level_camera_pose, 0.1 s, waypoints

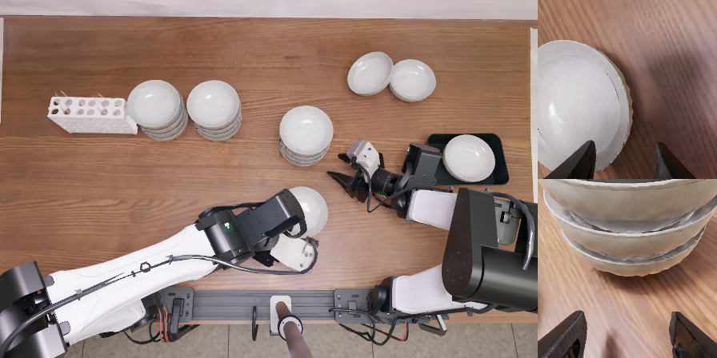R 167 742 248, -74 46 49, 56 2 83, 50. L 36 699 83, 42 90 12, -39 29 -87, 37. Camera 785, 1 96 28, 100 -1 0
R542685312426546549556502583050 L509675271542590512461529413037

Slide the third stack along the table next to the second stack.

R539685315426546549556502583050 L509675271542590512462529412038
